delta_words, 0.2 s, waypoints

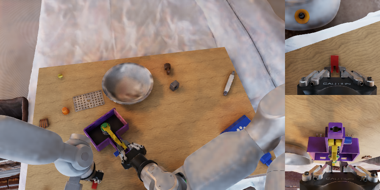R -84 790 290, -55 50 67, -77 1 -64, 18. L -177 891 179, 1 100 1, -98 1 18, 17. Camera 977, 0 85 53, 100 0 0

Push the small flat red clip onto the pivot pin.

R right 30 up 20 away 20 tipnear 2 cw 2 tipleft 6 open 1 L left 1 up 30 tipaway 0 close 15
